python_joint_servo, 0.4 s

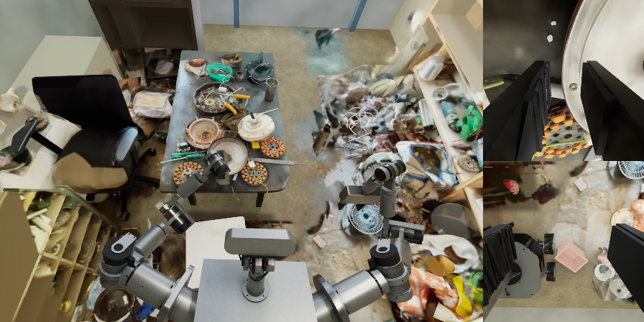R joints 152 -46 -70 -101 52 147 26, 345 -441 108, -1 2 -100, 0 -100 -2, 72. L joints 4 93 -66 -67 -23 102 -149, 521 112 52, 24 -17 -95, 97 10 23, 23. Camera -98 46 1202, 52 0 -86, 3 -100 2
right.servo_j([2.654, -0.811, -1.226, -1.764, 0.906, 2.561, 0.448])
right.gripper.move(0.072)
left.servo_j([0.070, 1.623, -1.150, -1.177, -0.400, 1.784, -2.593])
left.gripper.move(0.023)

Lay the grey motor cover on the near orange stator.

left.servo_j([0.081, 1.628, -1.152, -1.153, -0.393, 1.753, -2.577])
left.gripper.move(0.000)
